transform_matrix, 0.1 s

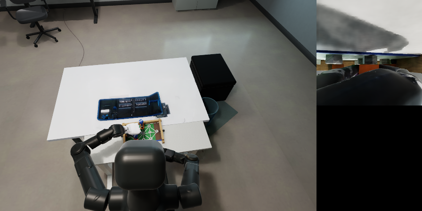R 420 79 24, 79 35 -50, -41 91 0, 27, tips -33 86 168, -36 137 178, -33 94 115, -52 94 112, -70 99 108. L 432 86 110, 3 1 -100, 35 -94 0, 30, tips 3 89 164, 5 142 177, 14 99 111, 32 102 111, 50 107 111. Camera -87 -48 1237, 57 -3 -82, -3 -100 2
right matrix: -0.461 -0.407 0.789 0.420 -0.204 0.913 0.352 0.079 -0.864 0.001 -0.504 0.024; gripper: 0.027; thumb: -0.033 0.086 0.168; index: -0.036 0.137 0.178; middle: -0.033 0.094 0.115; ring: -0.052 0.094 0.112; little: -0.070 0.099 0.108
left matrix: 0.936 0.352 0.029 0.432 0.351 -0.936 0.013 0.086 0.031 -0.002 -1.000 0.110; gripper: 0.030; thumb: 0.003 0.089 0.164; index: 0.005 0.142 0.177; middle: 0.014 0.099 0.111; ring: 0.032 0.102 0.111; little: 0.050 0.107 0.111

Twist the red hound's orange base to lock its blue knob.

right matrix: -0.421 -0.531 0.735 0.423 -0.269 0.847 0.458 0.076 -0.866 -0.005 -0.500 0.025; gripper: 0.017
left matrix: 0.959 0.283 0.028 0.432 0.283 -0.959 0.020 0.086 0.032 -0.012 -0.999 0.109; gripper: 0.021; thumb: 0.003 0.088 0.164; little: 0.050 0.107 0.110
